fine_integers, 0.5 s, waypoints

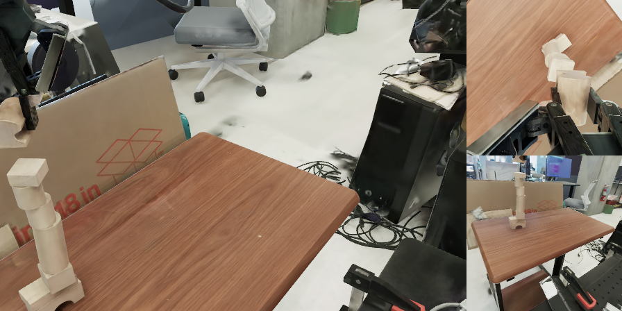R 635 156 257, 1 1 -100, 67 74 1, 32. Camera 210 335 481, 52 -65 -55, -78 -63 0
63464,15640,25716,11268,29309,190,3201

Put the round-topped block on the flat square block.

62133,16406,23874,11612,29075,165,36
